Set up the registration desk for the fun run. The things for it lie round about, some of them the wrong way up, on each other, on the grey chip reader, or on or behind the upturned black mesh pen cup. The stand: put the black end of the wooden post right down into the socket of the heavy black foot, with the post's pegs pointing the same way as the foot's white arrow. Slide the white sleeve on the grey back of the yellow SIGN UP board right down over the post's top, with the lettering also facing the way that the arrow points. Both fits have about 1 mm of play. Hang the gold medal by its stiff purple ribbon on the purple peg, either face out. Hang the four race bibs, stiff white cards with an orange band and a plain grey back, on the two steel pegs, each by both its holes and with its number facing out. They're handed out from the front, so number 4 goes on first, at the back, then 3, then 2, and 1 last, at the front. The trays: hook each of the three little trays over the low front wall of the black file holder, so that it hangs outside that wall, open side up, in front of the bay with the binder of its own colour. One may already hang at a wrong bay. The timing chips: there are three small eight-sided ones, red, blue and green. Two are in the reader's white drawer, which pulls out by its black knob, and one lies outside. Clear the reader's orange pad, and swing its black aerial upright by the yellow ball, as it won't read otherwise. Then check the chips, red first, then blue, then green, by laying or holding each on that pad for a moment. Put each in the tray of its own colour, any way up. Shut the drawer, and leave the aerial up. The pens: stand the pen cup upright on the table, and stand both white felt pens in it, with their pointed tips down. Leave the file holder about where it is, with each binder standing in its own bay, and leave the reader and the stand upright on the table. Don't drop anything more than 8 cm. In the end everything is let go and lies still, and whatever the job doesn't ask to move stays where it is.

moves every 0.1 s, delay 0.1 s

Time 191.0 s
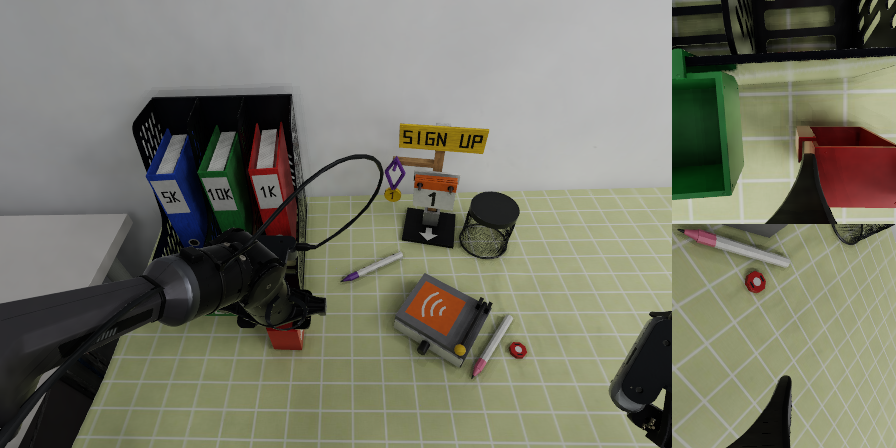C548 R581609293507575566551441563082 L474633320500597525600502494049

R465505499486482504491 L498457495504504501490
R452506497482476506491 L497442490509508501490
R440504495480470510491 L490433481517516503490
R434502494481466512491 L485430475524522506490
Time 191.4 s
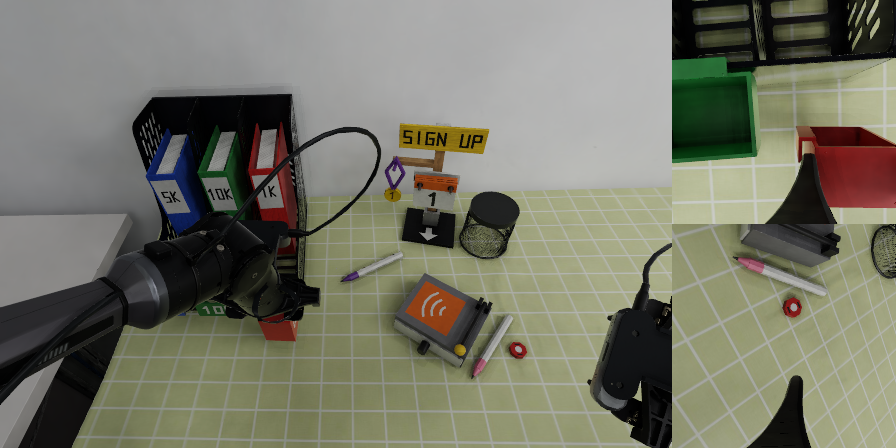C548 R570610294491584554540453579070 L472621318500595531599503490049

R429497493484464515491 L478435470528525508490
R427492493486463517491 L474441468530525509490
R426486493489464520491 L476451475530523508490
R426481493491464522491 L481458483530522507490
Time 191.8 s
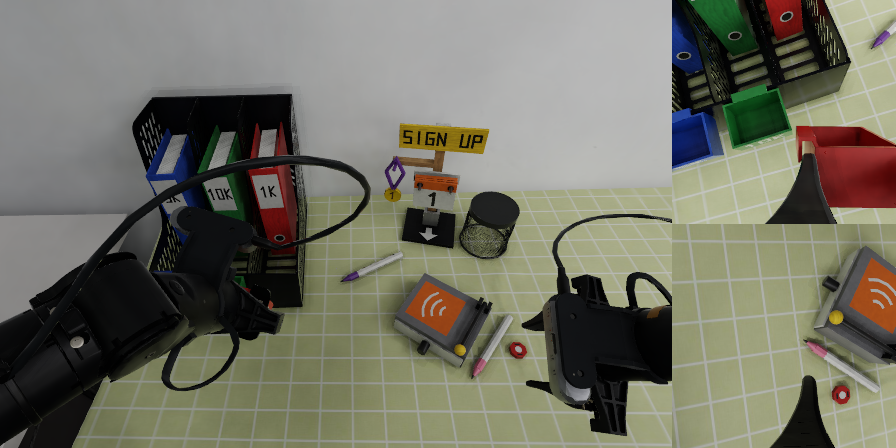C548 R545609293457586525508475597054 L464598308507579561592518466049

R427476495495465525491 L493468496529521506490
R429472496498466528491 L502474504529522505490
R434470497501470528491 L517483512528525503490
R438471499502474528491 L529490515526527503490
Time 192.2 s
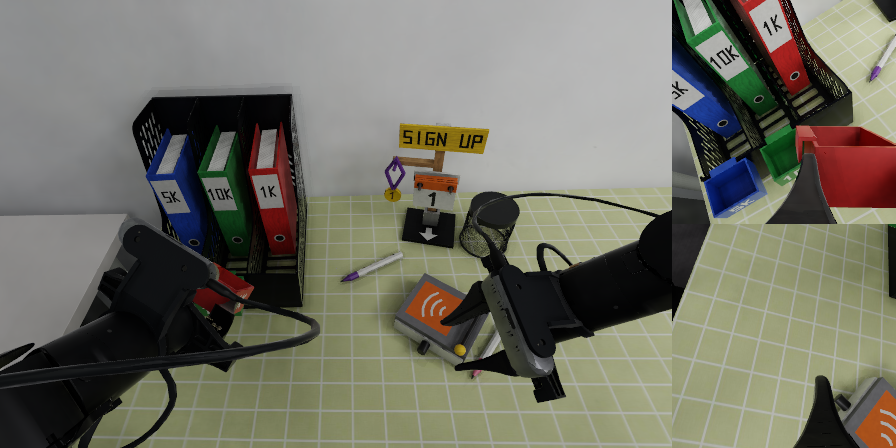C548 R525603295432573504482478596042 L462591308518561577582533454049

R450483498502483520491 L537499514521528501490
R459494496501489514491 L540507511516529499490
R472502494500494507491 L540514503511529497490
R480506496500497503491 L540519496508530496490
